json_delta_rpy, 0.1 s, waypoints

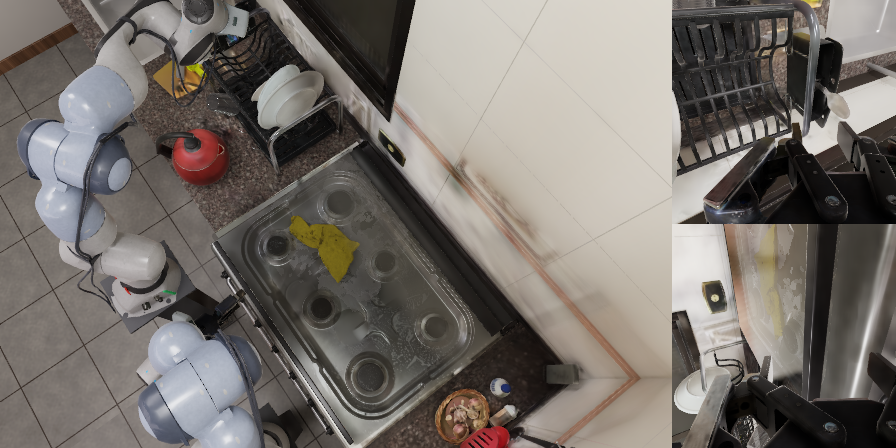R 179 84 84, 88 21 -43, -44 0 -90, 88. L 584 707 359, 29 48 -83, -2 87 49, 40. Camera 277 -265 1548, 17 24 -96, 81 -59 0

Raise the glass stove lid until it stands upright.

{"right": {"position": {"x": 0.2, "y": -3.8, "z": 3.5}, "rotation": {"roll": 0.0, "pitch": -0.4, "yaw": 0.0}}, "left": {"position": {"x": -0.4, "y": 0.4, "z": 1.3}, "rotation": {"roll": 0.2, "pitch": -0.2, "yaw": -0.1}, "grip": 0.45}}
